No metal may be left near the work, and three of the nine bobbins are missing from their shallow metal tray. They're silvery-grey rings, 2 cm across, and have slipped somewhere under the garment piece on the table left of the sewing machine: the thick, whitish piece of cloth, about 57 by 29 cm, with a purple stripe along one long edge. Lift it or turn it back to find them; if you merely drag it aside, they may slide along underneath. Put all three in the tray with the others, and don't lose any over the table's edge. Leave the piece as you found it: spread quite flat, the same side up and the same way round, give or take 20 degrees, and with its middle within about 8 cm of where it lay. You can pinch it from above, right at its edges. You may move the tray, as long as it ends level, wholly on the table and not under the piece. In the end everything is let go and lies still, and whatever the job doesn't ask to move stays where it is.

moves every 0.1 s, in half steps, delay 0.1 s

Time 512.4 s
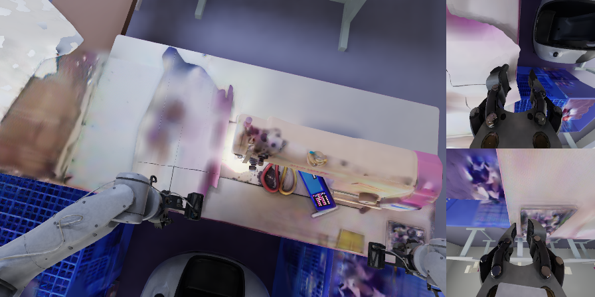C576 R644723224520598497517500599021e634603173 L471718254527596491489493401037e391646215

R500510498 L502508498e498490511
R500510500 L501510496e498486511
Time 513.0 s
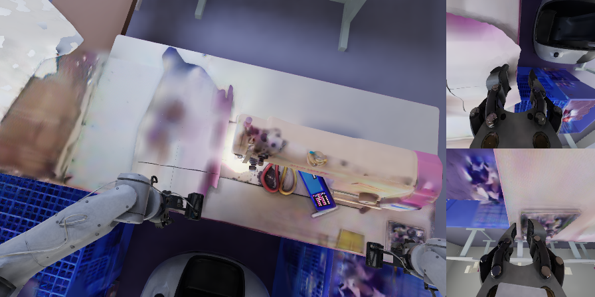C576 R644726224520598497517499599021e633604175 L471720255527596491489494401037e391645216

R500500500 L500500500
R500500500 L500500500
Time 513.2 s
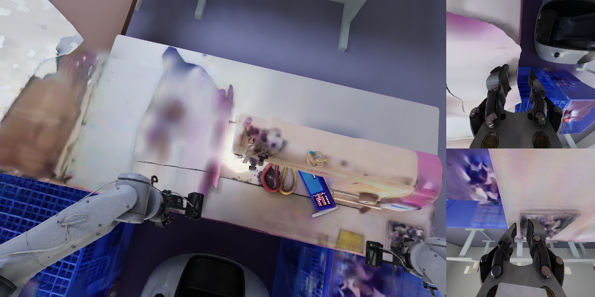C576 R644726225520598498517499599020e633603177 L471721255527596491489494401037e391645216

hold
hold
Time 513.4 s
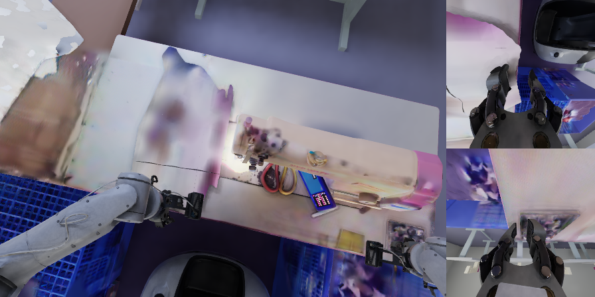C576 R644726225520598497517499599020e633603177 L471721255527596490489493401037e391645217

R500502498502500500479 L500506500502500500463
R500500498502500500479 L500510500502500500463
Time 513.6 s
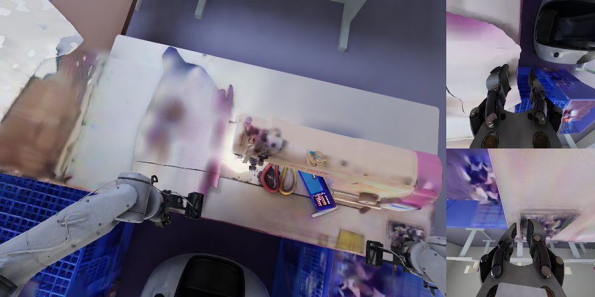C576 R645726225520598497517499599015e633603177 L471721255527596491489494401030e391645216

R497500496500500500490 L501510494498500500477
L499508496498500500492
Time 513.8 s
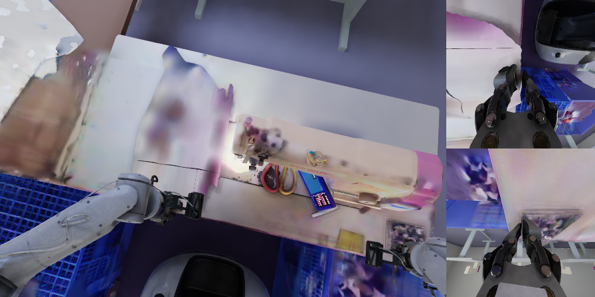C576 R644726225520598498517499599002e633603177 L471721255527596492489495401009e391646216

L499504496498500500492
L499502496498500500492
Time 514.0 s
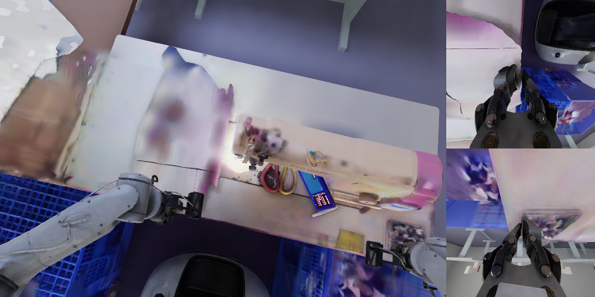C576 R644726225520598497517499599002e633603177 L471722255527596491489494401009e392646216

L499502496
L499502496
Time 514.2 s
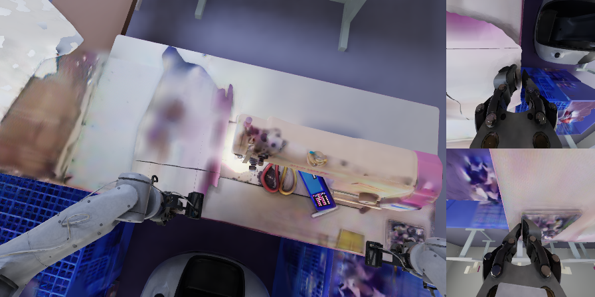C576 R644726225520598497517499599002e633603177 L471722255527596491489494401009e392646216

hold
hold
R498482500 L501478506502500500492
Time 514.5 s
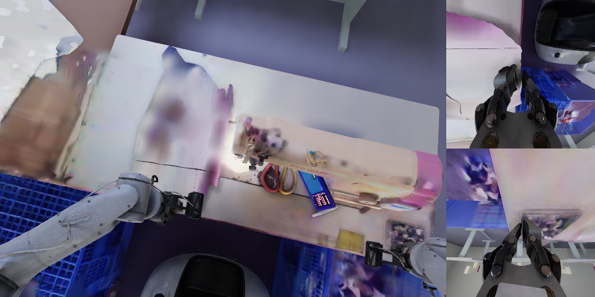C576 R644726225520598497517499599002e633603177 L471722255527596491489494401009e392646216

R496464501 L502456514504500499492
R472462504 L505416534510500498492
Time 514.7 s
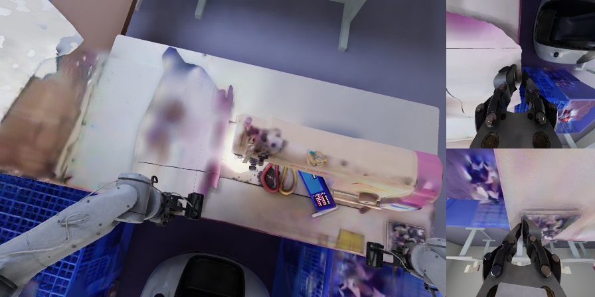C576 R644724224521598497517500599002e633602175 L471720255527596490489493401009e391645217

R450468506500502502498 L507392543512500498492
R432476503500502502498 L508378553516502497492
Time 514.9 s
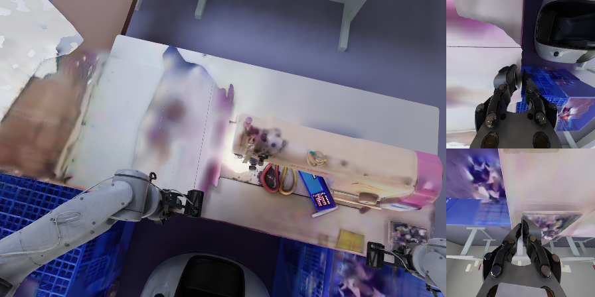C576 R641720224521598497518500598002e633600174 L471712257527596492489495401009e390642218

R428478505500502500498 L509376555518502497492e493446533
R420482507 L510376561520500497492e495444535
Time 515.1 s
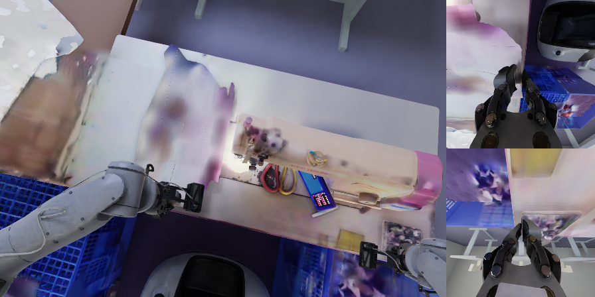C576 R634718224520598496519500598002e633599174 L472700262527596496488500401009e390638221

R420484509500500502499 L508380564520500497492
R416490509 L511382569520500497492
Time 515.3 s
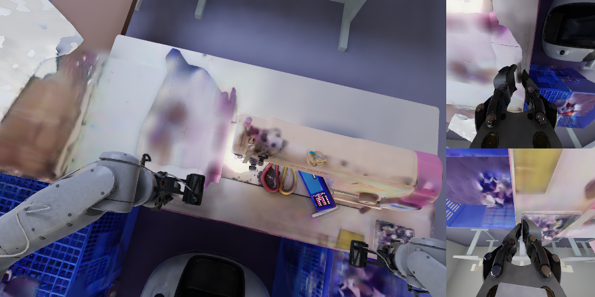C576 R626716225520598496520500598002e632598176 L473688267528596502488505401009e390633224

R413494512 L512382575522500497492
R409496514 L515386581524500496492e516456538
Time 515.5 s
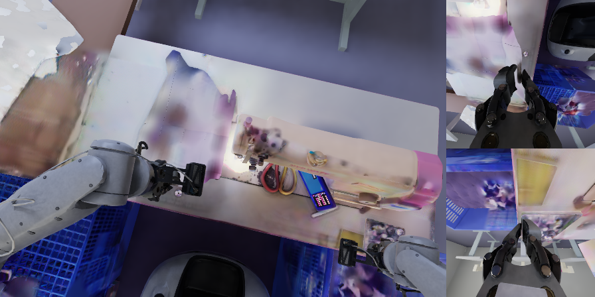C576 R618715226519598496521499598002e631596180 L473677274528596508488511401009e391630228

R407500515498498500498 L516390585523500494492e518452540
R407502517 L515402593526500496492
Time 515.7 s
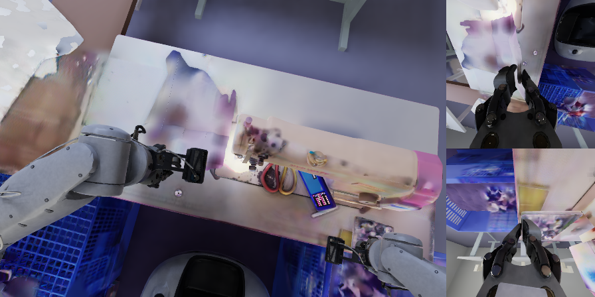C576 R609715228519598496522499598002e628596186 L474666282529595515488519403009e393626232

R407502517 L516410601526500496492
R406502519 L517424607525500494492
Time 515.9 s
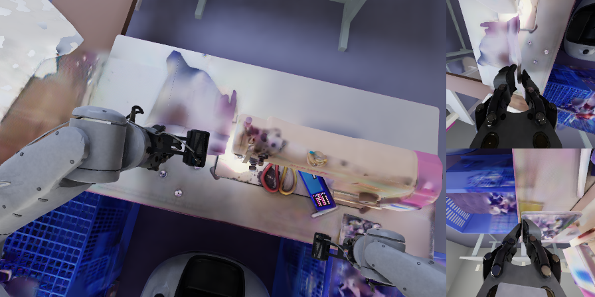C576 R600715229519598496522500598002e625596193 L476658292530593523488527405009e395624235

R406502519 L518432615527498494492e534476535
R406502519e459520563 L519452619525500494492e536478535
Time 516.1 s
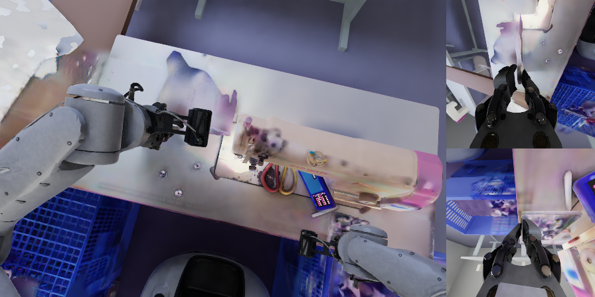C576 R590715231519598496522500598002e621596200 L477651303531590532489536408009e399622239

R408502519e457524560 L516466623524500496492
R404504519 L516488623520498497492
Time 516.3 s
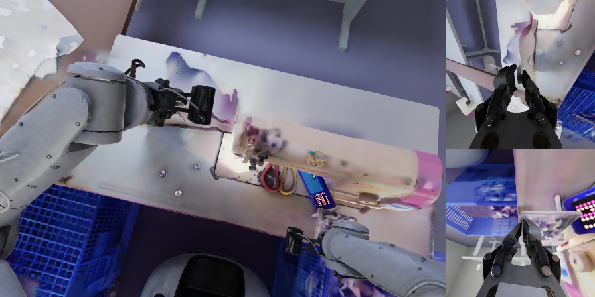C576 R581714233519598496521500598002e617598206 L478647316532586540489545411009e403621243

R404504519 L519498620519500495492
R406502521 L519510619515500496492e554494532
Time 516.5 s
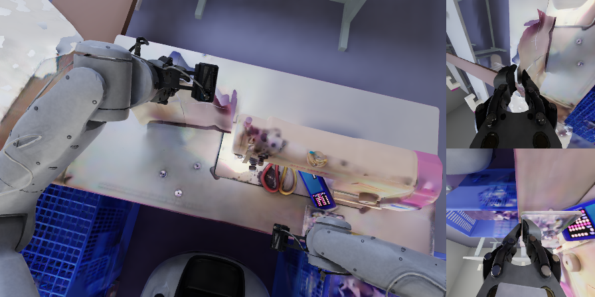C576 R572715235519598496522500598002e612600212 L480646329532582546489552415009e409622246

R406502521 L519520619514498496492e551474530
R406504521 L511540608514498498492
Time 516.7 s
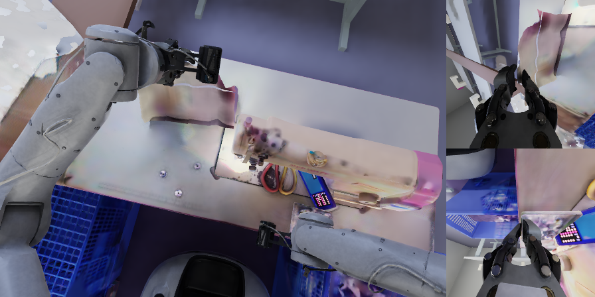C576 R563714237519598496521500598002e606601217 L482649341534579551490557418009e415622250

R404504519 L509562592510498498492
R408506519e418508541 L505598544500500500492
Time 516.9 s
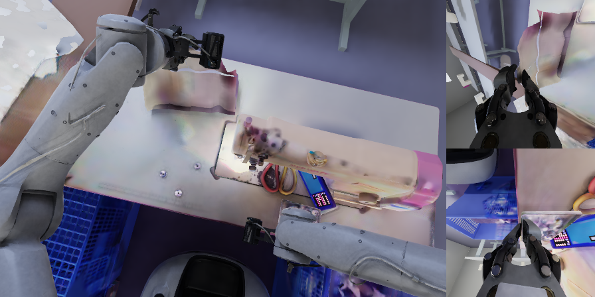C576 R554715239519598496521500598002e599603222 L483653352534576555490561421009e420621252

R410508522e415504538 L503618504494500501492
R419510525 L498624474488500500492e491526491
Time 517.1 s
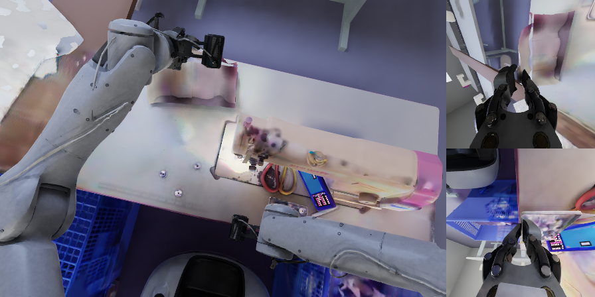C576 R545715241519598495521501598002e591604226 L484664356534577555490561421009e423624253

R421512525502500500499 L496622460486500500492e486522490
R425514524 L489612445480500503492
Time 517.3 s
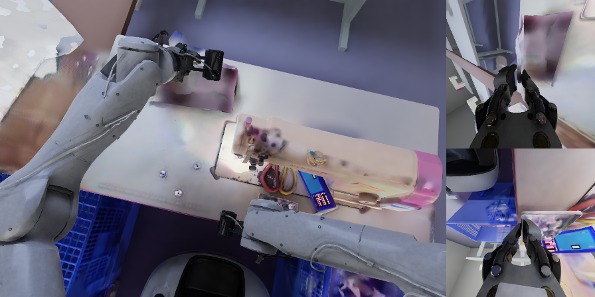C576 R538716244520598496521500598002e584605229 L484677352534579551490557418009e423627252

R427516526e420508517 L491606429474500504492
R433520525e417504513 L493594428474500504492
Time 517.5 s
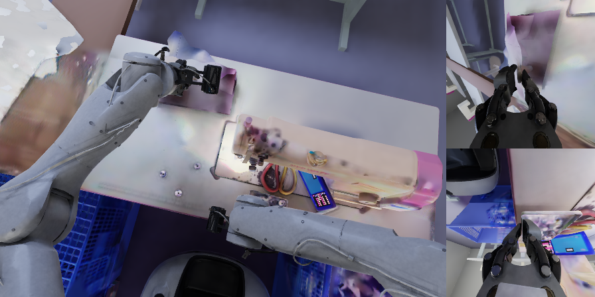C576 R530717246519598496522500598002e577607231 L482688346533583545490550414009e421630251

R442520528 L493588428472500502492
R451524522 L493574446476500502492
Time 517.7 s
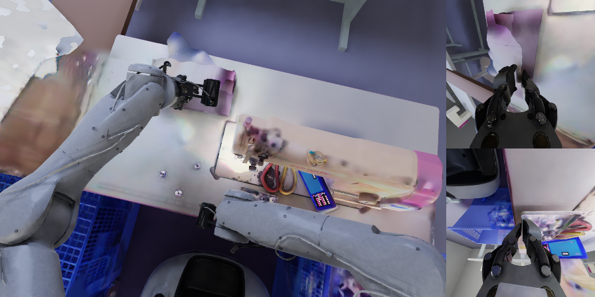C576 R524719249519598496521500598002e570608232 L482698339532588536489541409009e421632249

R456528513 L494564464480500501492e515498508
R473530506e458514501 L500552476482500501492e524490512
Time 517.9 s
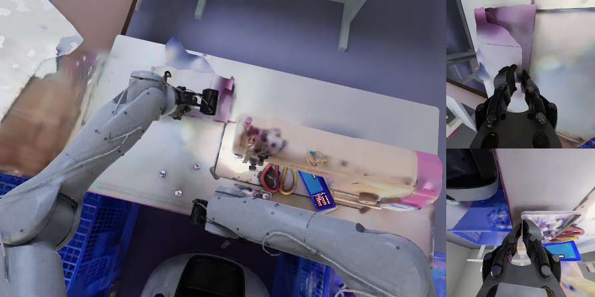C576 R520721252519598497521499598002e565610232 L481706333531591528489533406009e422634249

R488530500e465506499 L498542486485500504492
R500516502 L501520494492500501492
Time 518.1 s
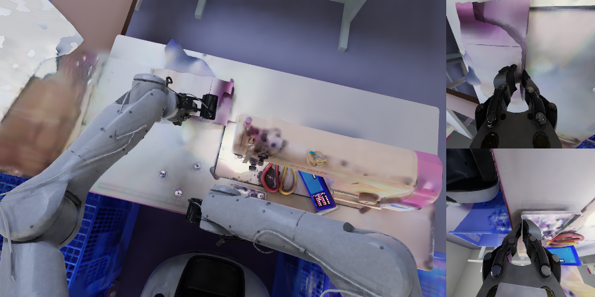C576 R517725252519598496521500598002e561612232 L480712331530593522489526404009e424633250

R498504500 L502504500
R496502499 L502496502
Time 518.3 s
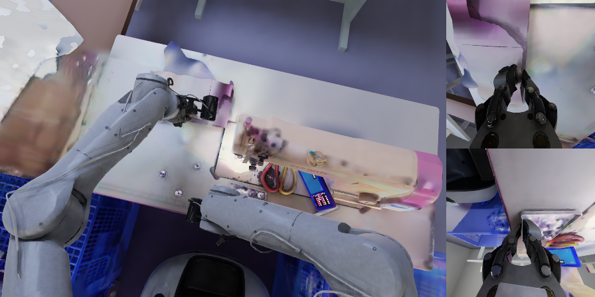C576 R518726252520598496521499598002e560612232 L480713330529593520488524404009e426634251

R496502499 L502496502
L502496502
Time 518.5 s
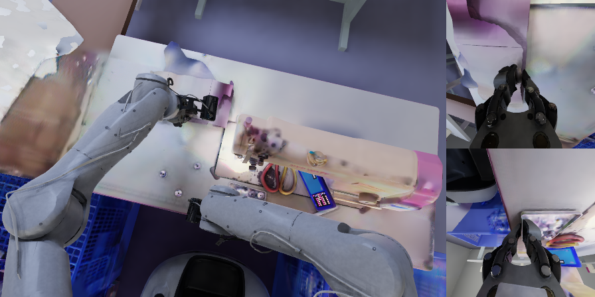C576 R518726252520598496521499598002e560612232 L480713330529593520488524404009e426634251

L502496502
hold
hold
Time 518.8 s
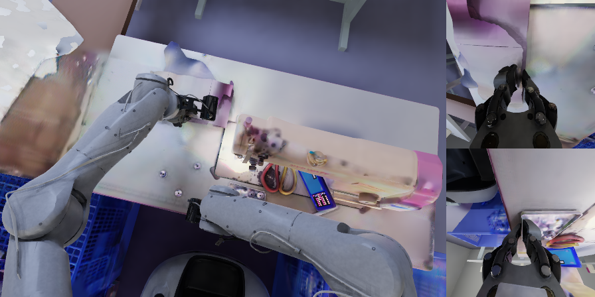C576 R517726252519598496521500598002e560612232 L480713330530593520489524404009e426634251

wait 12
R500500500500500500515 L500500500500500500527
R500498500500500500515 L500500500500500500527
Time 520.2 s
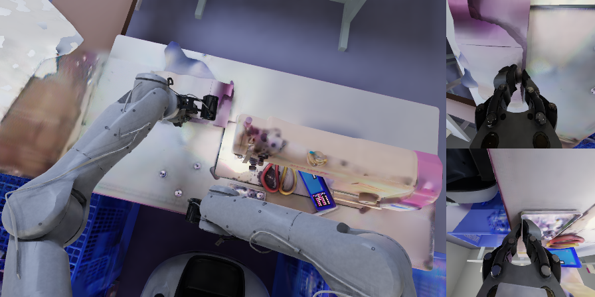C576 R517726252519598496521500598003e560612232 L481713330530593520489524404011e426634251

R500498500500500500511 L498500500500500500521
R502498500 L498498500500500500505
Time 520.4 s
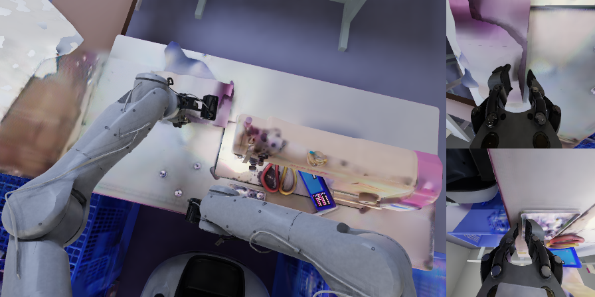C576 R517726252519598496521500598014e560612232 L481713330530593520489524404032e426634251

R502476500e496472499 L498480500e491472507
R502454500e502456498 L500462500e487460508
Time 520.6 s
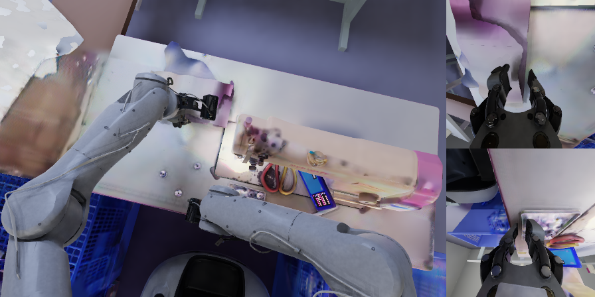C576 R517725252519598496521500598015e560611232 L481712330531593520489524404035e425632251

R524436496505506505506 L485466472495514505500
R546430485506512513506 L480478438488524502500
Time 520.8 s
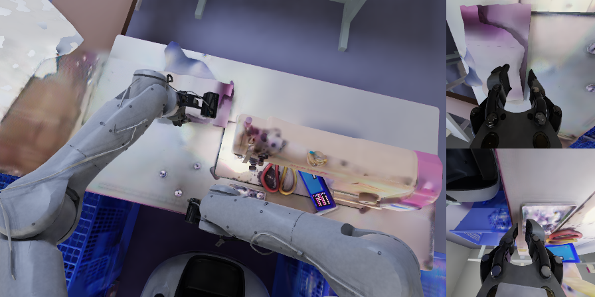C576 R518720251518598496522500598016e561606232 L481708329531593519487523404035e423629251

R575436476507518521512 L485502417482532501500
R588446468510522525509 L491518408480536503500e492422511
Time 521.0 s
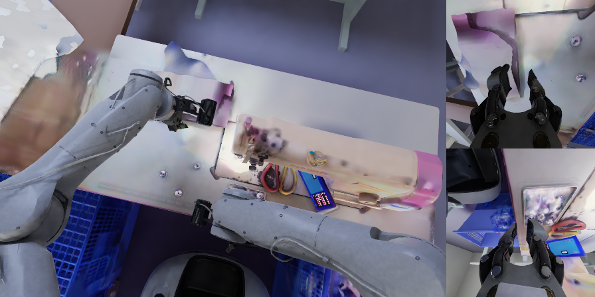C576 R523714249512599498526499596022e571599230 L480706322533594510478518404035e420625251

R599450462510524525514 L504526410481538509505
R597450462510526525510 L521526416481538507505
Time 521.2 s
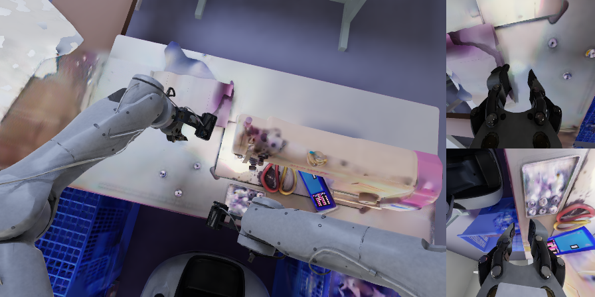C576 R531709246503600501534498594029e585593226 L481708312534594499465512407035e420618252

R596450465510526525514 L538532421483534505506
R592450465510524525509 L533538428487526506500
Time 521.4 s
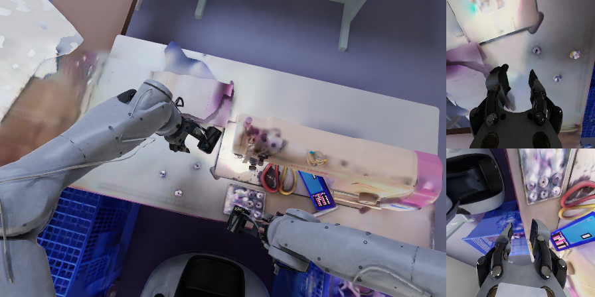C576 R541704242494600504542498591038e599588217 L485711304532594488453505412039e424614254

R574458470507522521510 L521540444492514503500
R557468477507518517506 L511542456496506501500
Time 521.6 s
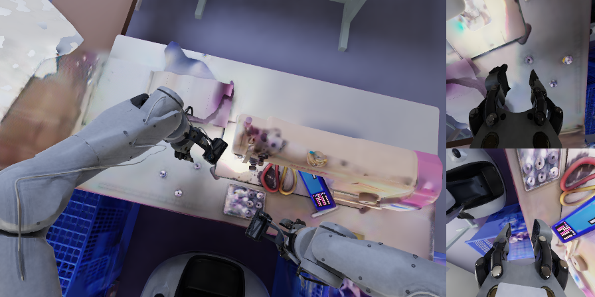C576 R549699238487599508549499587045e611586207 L488714298530594483446502416041e427614255

R531482489504510510500 L498530476e509494503
R510492496e521508476 L494514489e511488502
